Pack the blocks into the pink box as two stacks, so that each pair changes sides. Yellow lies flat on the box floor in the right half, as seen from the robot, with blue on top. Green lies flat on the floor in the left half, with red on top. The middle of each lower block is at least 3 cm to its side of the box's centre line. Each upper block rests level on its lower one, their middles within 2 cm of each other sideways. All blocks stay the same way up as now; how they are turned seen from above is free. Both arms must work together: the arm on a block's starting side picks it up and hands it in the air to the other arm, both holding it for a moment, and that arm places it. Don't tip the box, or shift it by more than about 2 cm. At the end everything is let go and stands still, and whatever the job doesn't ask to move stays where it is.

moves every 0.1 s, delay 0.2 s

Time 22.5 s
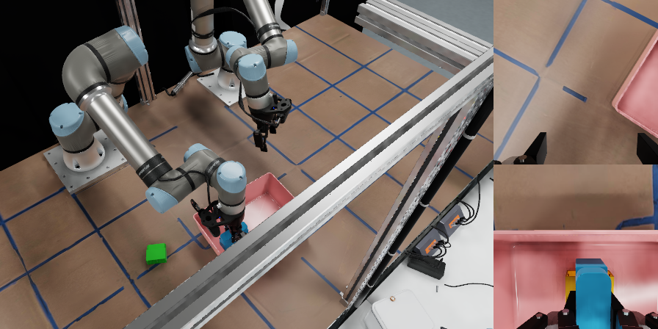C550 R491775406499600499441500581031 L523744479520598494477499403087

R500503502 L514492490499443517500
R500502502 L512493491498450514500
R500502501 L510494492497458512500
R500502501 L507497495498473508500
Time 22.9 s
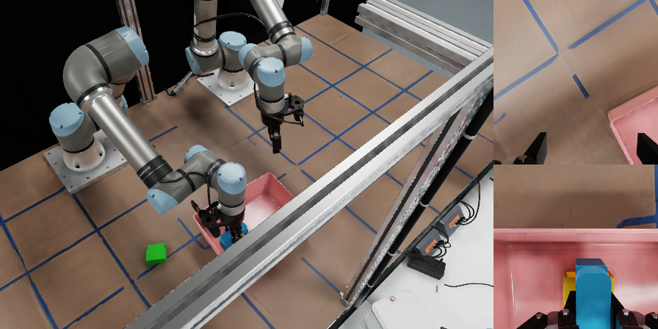C550 R491776406499600499441500580031 L527742477506600501525499403087

L503499498499487504500
L502500499500495502500
hold
hold
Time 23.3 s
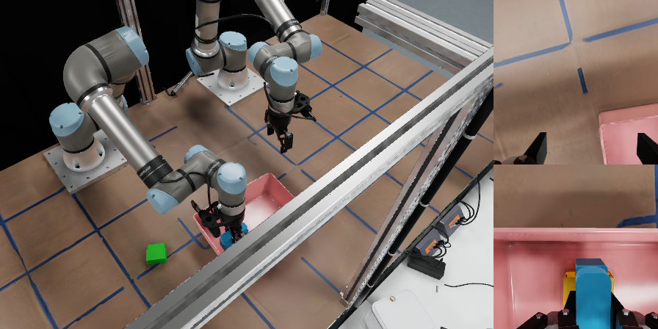C550 R491776406499600499440500580031 L528741476500600500545500411087

hold
hold
hold
R500501501500500500520
R500501501500500500520
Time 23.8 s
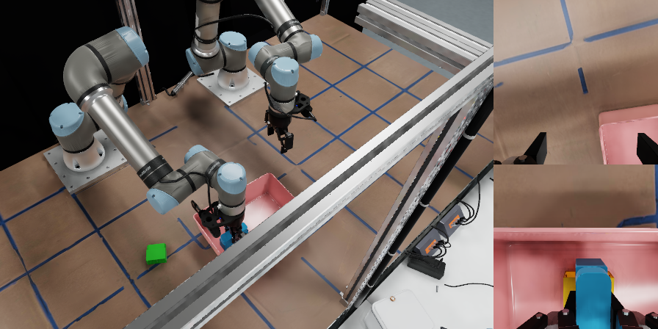C550 R491776406499600499440500580031 L528741476500600500545500411087

R500501501500500500520
R500501501500500500520
R499475500500499500514
R499450499
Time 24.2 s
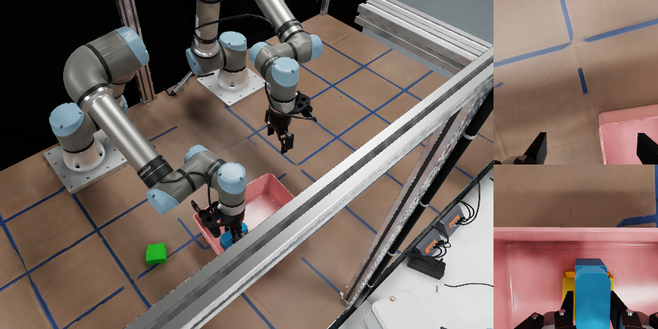C550 R491777407498600499440500580050 L528741475500600500545500411087

R490429497498490502500
R481415495496482504500
R460435492491462507538
R442458489487445510538
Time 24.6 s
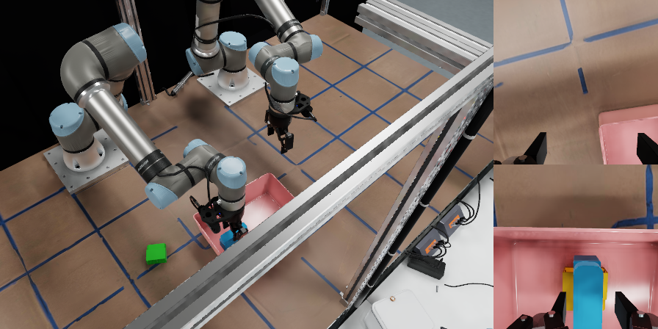C550 R490766407497600498437500578050 L528741475500600500545500411087

R434484487484437510538
R431504487483434509538
R432510487482435506524
R434511487482437504509
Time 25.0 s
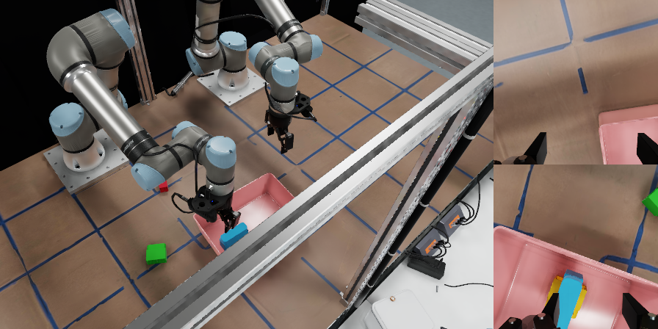C550 R477757404494599485409501542079 L528741475500600500545500411087

R435509488481438501500
R436507488481438499500
R437505489481438496500
R438505490481438494500
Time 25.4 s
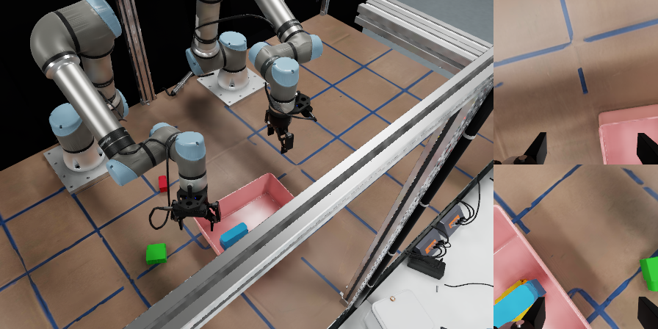C550 R461760401504595470401501490088 L528741475500600500545500411087

R438505491482439492500
R439506491483439490500
R440509492485439488500
R442511492486439486500
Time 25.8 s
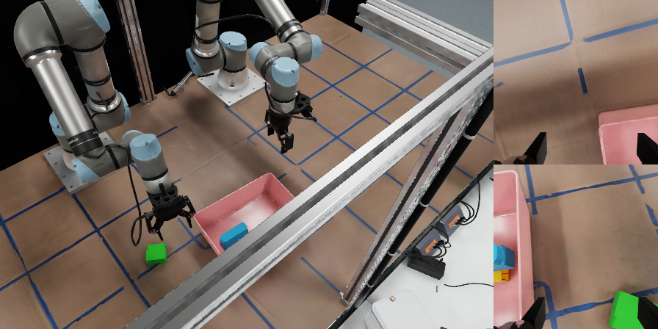C550 R446763398527590466419502442088 L528741475500600500545500411087

R443515493488438484500
R443517493490438482500
R443521493492438480500
R443523493494437479500
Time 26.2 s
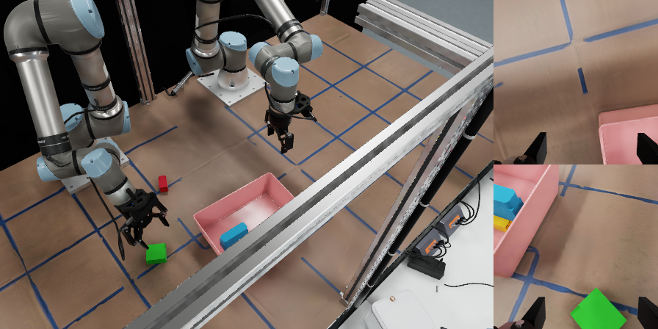C550 R434766397549584477455502411088 L528741475500600500545500411087

R448523493496443479500
R452521492497448480500
R465514494498462484500
R477506495498476488500
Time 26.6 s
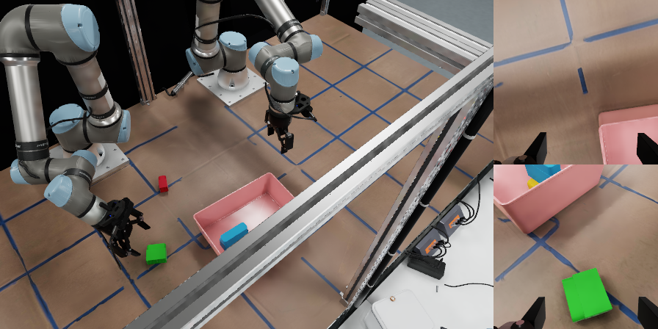C550 R423772396563578498495502400088 L528741475500600500545500411087

R486501497498487492500
R493499498499494495500
R497498498499498498500
R498499498
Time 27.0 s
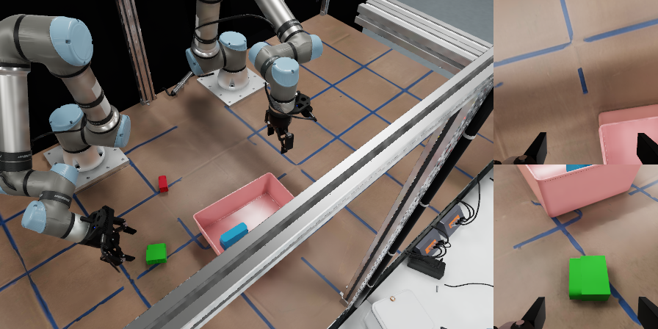C550 R418774396569571511515501401088 L528741475500600500545500411087

R499499498
R499499498
R499499498
R499499498
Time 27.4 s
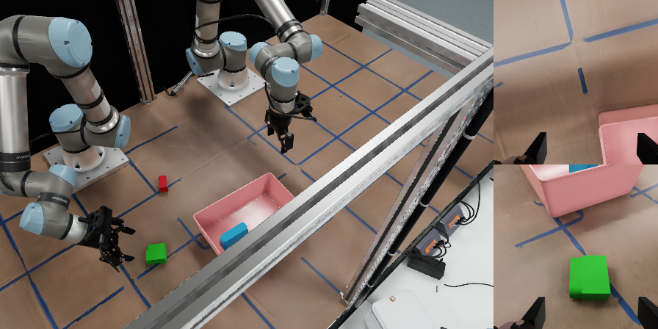C550 R418774395570571511516500401088 L528741475500600500545500411087

hold
hold
hold
hold
hold
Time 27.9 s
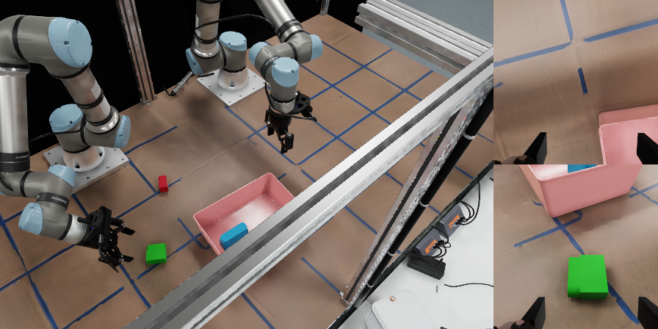C550 R417773395570571511516500401088 L528741475500600500545500411087

R517520502
R532539504500501500500
R537547505
R536549506
R526538505
R516526504
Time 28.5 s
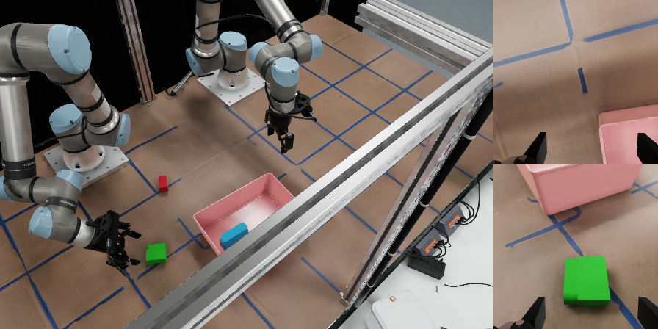C550 R424782395570571510515500401088 L528741475500600500545500411087

R508516503
R504508503
R502504502501500500460
R501502502501500500460
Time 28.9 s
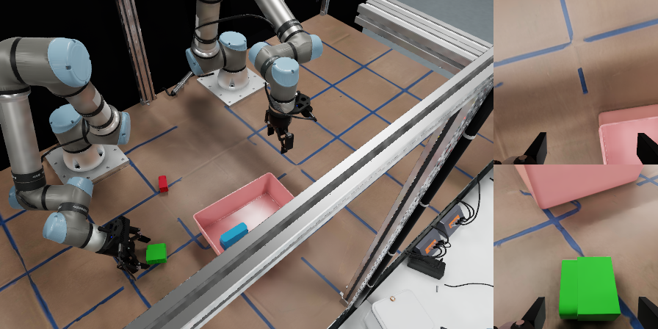C550 R428788396570571510515500401088 L528741475500600500545500411087

R501501502500500500460
hold
R501500501500500500462
R500500501500500500477
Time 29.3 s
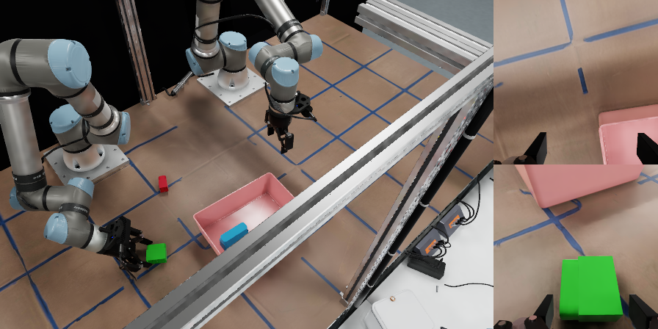C550 R428788396570571510514500401059 L528741475500600500545500411087

R500500501500500500480
R500500500500500500480
R500500500500500500480
R500478500 L481500483
R501457501 L462500465
R508432506500498500490 L439500444
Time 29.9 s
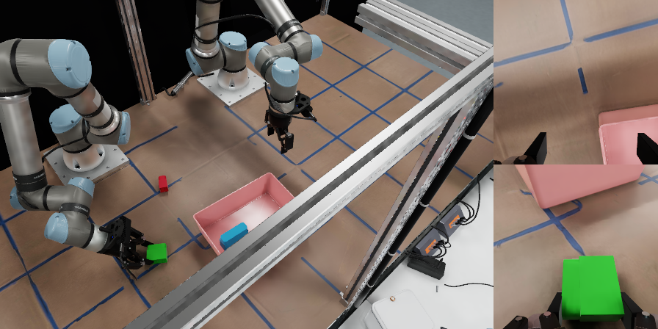C550 R428788396570571510515500401056 L528741475500600500545500411087

R516414509500497500490 L423502429
R534410523500493500490 L412502419
R551411534500490500490 L407502415
R567426547499487500490 L408502416
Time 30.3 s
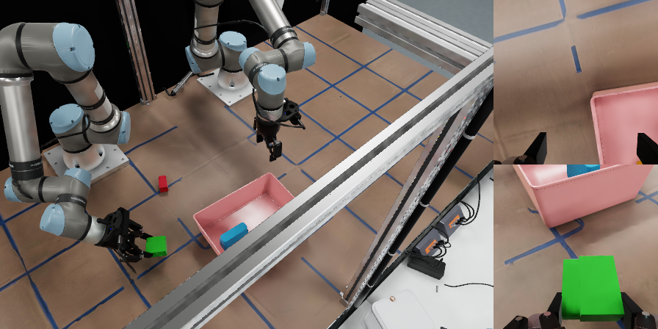C550 R431772398570571512516501401056 L513741462500600500545500411087

R578440555499484500490 L411503419
R585458560499483500490 L423503431
R588471562499483500490 L434503441
R587484561500484500490 L458503463
